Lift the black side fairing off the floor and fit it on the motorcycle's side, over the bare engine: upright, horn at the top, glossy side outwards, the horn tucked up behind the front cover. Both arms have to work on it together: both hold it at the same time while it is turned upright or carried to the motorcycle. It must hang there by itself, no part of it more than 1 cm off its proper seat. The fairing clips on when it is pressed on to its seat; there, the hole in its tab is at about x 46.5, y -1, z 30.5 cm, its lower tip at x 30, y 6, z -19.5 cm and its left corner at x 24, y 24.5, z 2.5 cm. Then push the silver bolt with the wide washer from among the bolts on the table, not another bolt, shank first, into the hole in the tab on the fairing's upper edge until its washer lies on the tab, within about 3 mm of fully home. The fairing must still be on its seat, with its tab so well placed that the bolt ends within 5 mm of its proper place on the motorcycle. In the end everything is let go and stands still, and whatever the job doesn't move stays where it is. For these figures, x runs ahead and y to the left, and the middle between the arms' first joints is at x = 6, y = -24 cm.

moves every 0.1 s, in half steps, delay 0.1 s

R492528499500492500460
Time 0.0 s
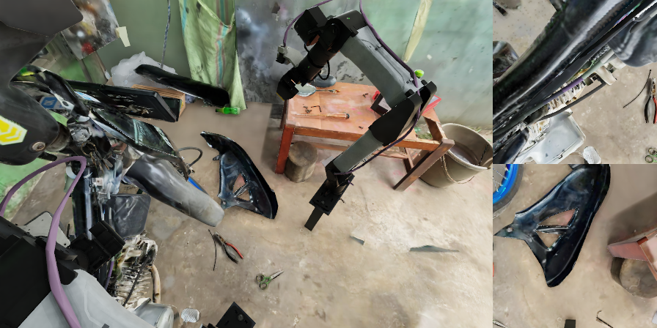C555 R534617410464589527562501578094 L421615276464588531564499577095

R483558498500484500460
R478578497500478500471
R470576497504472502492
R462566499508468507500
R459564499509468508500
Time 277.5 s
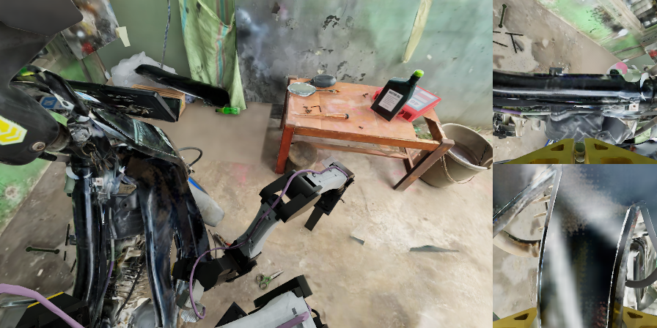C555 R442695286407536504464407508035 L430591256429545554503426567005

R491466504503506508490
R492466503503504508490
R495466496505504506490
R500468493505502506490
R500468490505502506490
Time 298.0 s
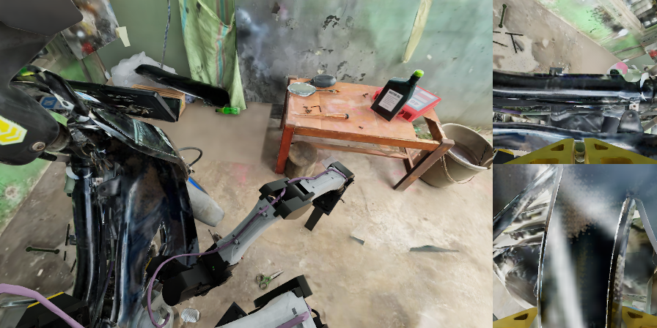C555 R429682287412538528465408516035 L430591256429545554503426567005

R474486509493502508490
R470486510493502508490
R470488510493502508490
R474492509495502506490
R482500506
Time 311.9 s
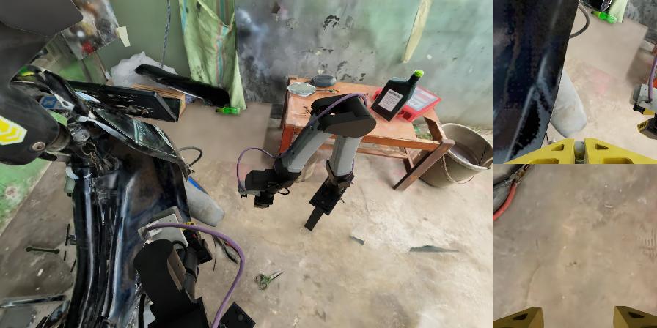C555 R509706356469594514506487599036 L465627299484548586593477530005

R521544514483528488500 L523528537499518516496
R521544514483528488500 L529536535495518514496
R518544514482530489500 L533538533495518514496
R514544512483528491500 L536536531495516514496
R513544510483528491500 L538548527492516513496
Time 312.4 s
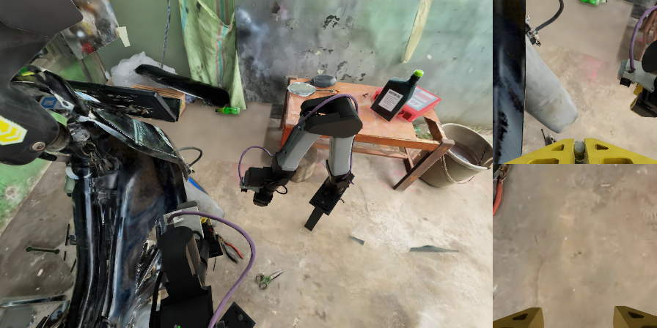C555 R512712361476596513525494597036 L473635306495553585598484515005

R507540510483528491500 L538550524492514513496
R504540509483528491500 L539552525494514512496
R503542510483530491500 L541558524494514512496
R507544510483530491500 L541558524494514512496
R510546510483530491500 L543558523494516512496
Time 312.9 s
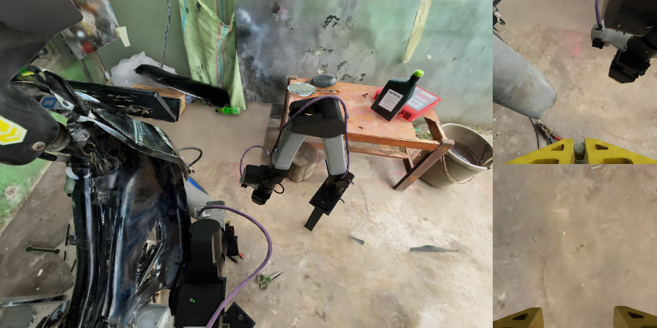C555 R512718365481598510542499591036 L484648309505561579599490501005

R508536504485522494500 L525534519500508510496
R507536502485522494500 L525536519502508509496
R505538504484522492500 L529542521502510509496
R506546508483528491500 L541558524497516510496
R511538504486520491500 L526544521499510508496
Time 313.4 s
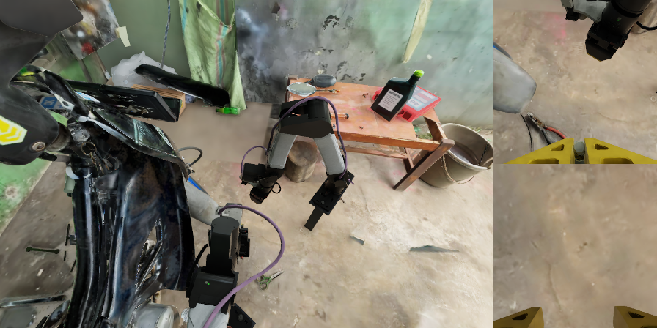C555 R512723368485599507556503583036 L492660311511566574599494490005

R511540502486522491500 L523544523499512508496
R511544502484524489500 L525542529502514509496
R509552506483528488500 L533554530499518508496
R512556509484532489500 L535568529498516507496
R513560508486534488500 L531568534501512504496
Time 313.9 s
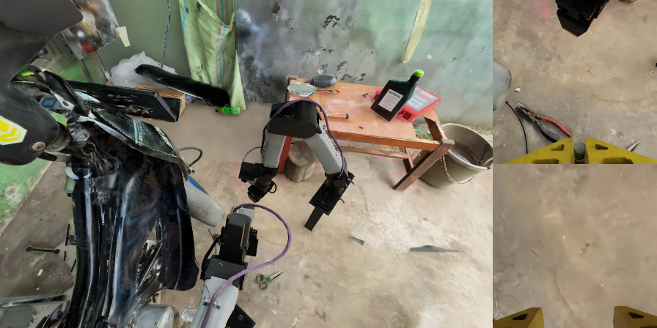C555 R512729371488599503569506572036 L499673314515573567598498481005

R514558505489532488500 L528558537505510504496
R512560506489532488500 L528558537508508501496
R510562507490534490500 L527556539512506499496
R512562509490534490500 L526558538512506499496
R515568506490534487500 L525560536509504498496
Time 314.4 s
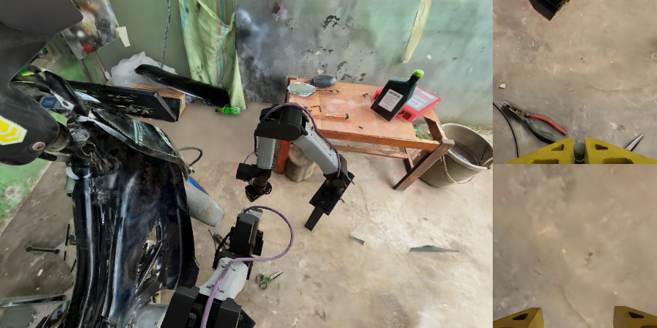C555 R510738374491600502582506557036 L504690318517577562597499475005

R516570505490536487500 L526560538512504499496
R516570505490534487500 L525558539512504499496
R519570505490536487500 L524560542512504499496
R519572505490536487500 L528556549513504498496
R518572504490534487500 L529552551513504498496
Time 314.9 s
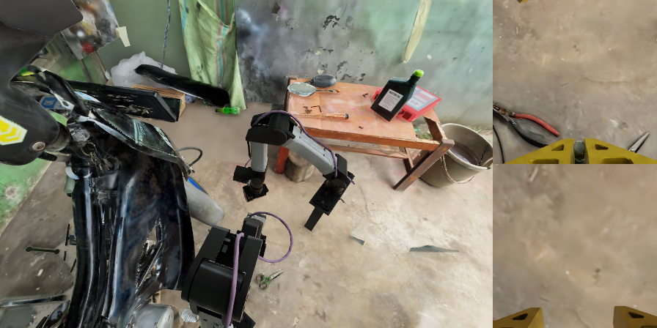C555 R508748378494600502592505538036 L507707320518579558596499471005

R523556497490524487500 L529556548513504498496
R528536491492516489500 L525560543510504497496
R532524486492508489500 L522562539509504498496
R533520485492504489500 L521566537510504497496
R533520485492502489500 L522568536513502498496
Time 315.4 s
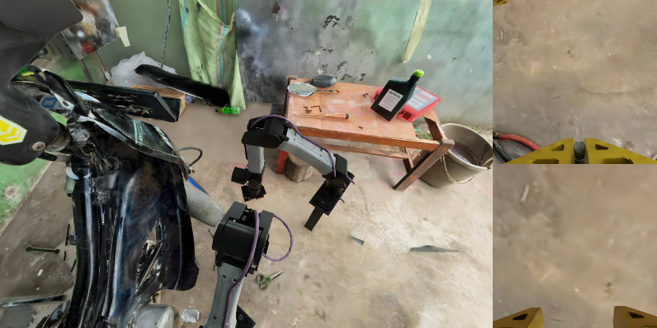C555 R507754380495600502596504527036 L512722327520578559595499469005

R533520485492502489500 L521566534515502496496
R532520486492502489500 L516566538516500495496
R526514491496502491500 L508564547521496494496
R516506495496500495500 L504560548522494493496
R504500499 L496562548522494493496
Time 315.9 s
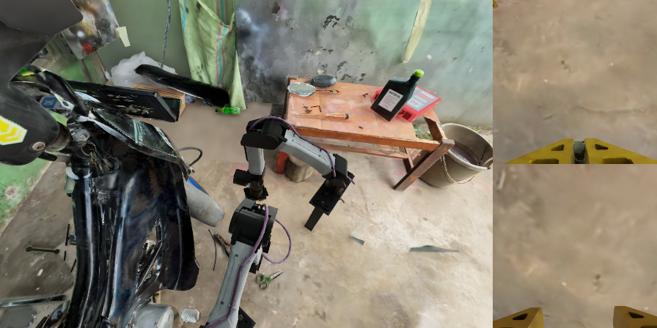C555 R511757378500600498597501526036 L516740335523573565595499468005

L492562549521494494496
L489562551521492494496
L485564549521492494496
L485568544519494495496
L485570539518494497496
